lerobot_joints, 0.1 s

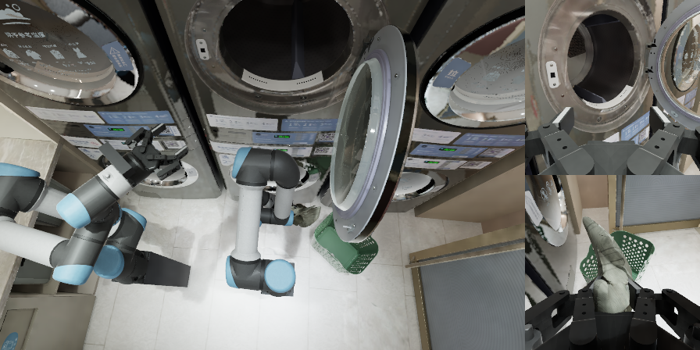R joints -181 -30 134 -187 -143 99, 352 -398 659, -9 -80 -59, -99 11 0, 24. L joints -281 -125 109 -154 -29 -9, 289 -8 1517, 77 -64 -9, -64 -77 0, 85. Camera -64 -263 2198, 37 3 -93, 8 -100 0
{"right_j1.pos": -181.4, "right_j2.pos": -29.9, "right_j3.pos": 134.1, "right_j4.pos": -187.1, "right_j5.pos": -143.1, "right_j6.pos": 98.8, "right_grip.pos": 28, "left_j1.pos": -280.8, "left_j2.pos": -124.7, "left_j3.pos": 109.4, "left_j4.pos": -154.0, "left_j5.pos": -29.4, "left_j6.pos": -9.3, "left_grip.pos": 100}

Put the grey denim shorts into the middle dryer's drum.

{"right_j1.pos": -176.2, "right_j2.pos": -32.1, "right_j3.pos": 135.8, "right_j4.pos": -181.2, "right_j5.pos": -144.0, "right_j6.pos": 105.4, "right_grip.pos": 0, "left_j1.pos": -280.8, "left_j2.pos": -124.7, "left_j3.pos": 109.4, "left_j4.pos": -154.0, "left_j5.pos": -29.4, "left_j6.pos": -9.3, "left_grip.pos": 100}
